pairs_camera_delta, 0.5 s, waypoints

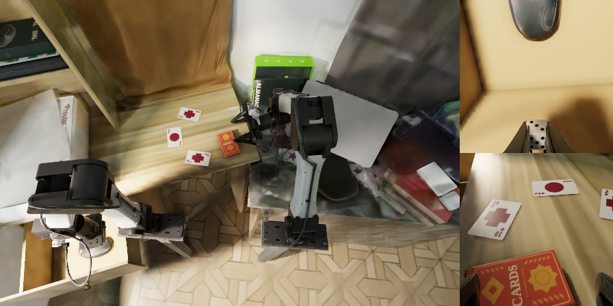R 21 -82 922, -93 26 26, -11 -87 47, 80. L -437 282 870, -4 46 89, -23 -87 44, 12. Camera 848, 1 -46 -89

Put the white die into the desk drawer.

R: position x=+0 y=+0 z=+0 grip=+1 | L: position x=+13 y=+46 z=+90 rotation rx=-0.2 ry=+2.6 rz=-2.0 grip=-12
